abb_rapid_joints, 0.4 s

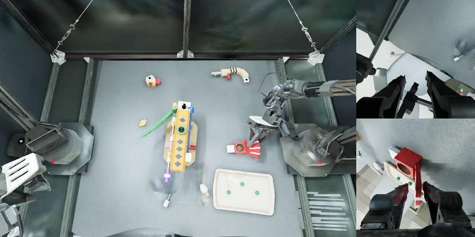R joints -50 5 57 52 69 165, 14 -246 51, -73 33 -60, 7 -84 -54, 23. L joints -56 -39 19 1 92 -2, -158 356 315, -25 -18 -95, 57 -82 0, 27. Camera -146 29 828, 32 1 -95, 1 -100 0
T_ROB_R: MoveAbsJ [-50.2,4.5,56.6,51.7,69.0,165.2], vmax, fine, tool0;
T_ROB_R: g_MoveTo 23.2;
T_ROB_L: MoveAbsJ [-56.2,-39.0,18.6,0.5,91.8,-1.7], vmax, fine, tool0;
T_ROB_L: g_MoveTo 26.9;

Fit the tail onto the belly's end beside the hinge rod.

T_ROB_R: MoveAbsJ [-50.2,4.5,56.8,51.9,68.8,165.2], vmax, fine, tool0;
T_ROB_R: g_MoveTo 0.0;
T_ROB_L: g_MoveTo 28.0;
